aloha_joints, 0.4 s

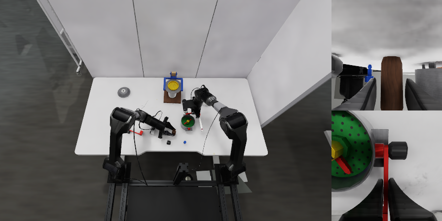R joints 25 119 -85 2 61 -73, 363 -129 69, -1 7 -100, 100 10 -1, 5. L joints -24 122 -53 -83 60 -28, 234 4 38, -24 -84 -49, 96 -27 0, 32. Camera -151 46 1043, 47 0 -88, 2 -100 1
[-0.418, 2.130, -0.919, -1.447, 1.049, -0.488, 0.33, 0.437, 2.075, -1.488, 0.029, 1.067, -1.269, 0.05]

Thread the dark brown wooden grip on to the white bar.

[-0.419, 2.130, -0.919, -1.446, 1.049, -0.489, 0.23, 0.437, 2.075, -1.488, 0.029, 1.067, -1.269, 0.00]
